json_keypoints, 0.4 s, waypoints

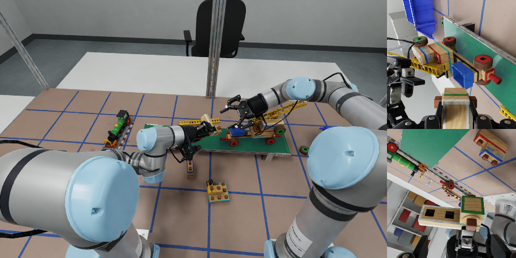R 491 -46 302, -28 88 -39, -81 -44 -39, 73. L 454 10 267, 54 -73 -41, 2 50 -87, 31. Camera -110 57 897, 67 3 -74, 6 -100 1
{"right": {"points": [525.0, -151.1, 348.9, 528.6, -25.9, 319.9, 453.4, -66.2, 284.1]}, "left": {"points": [388.8, 98.4, 315.8, 454.1, 23.0, 244.3, 453.2, -2.6, 288.9]}}

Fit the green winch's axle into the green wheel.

{"right": {"points": [525.1, -151.1, 348.8, 528.5, -25.9, 319.9, 453.6, -66.0, 284.2]}, "left": {"points": [393.9, 107.6, 330.6, 462.6, 19.5, 285.5, 459.1, 10.1, 303.1]}}
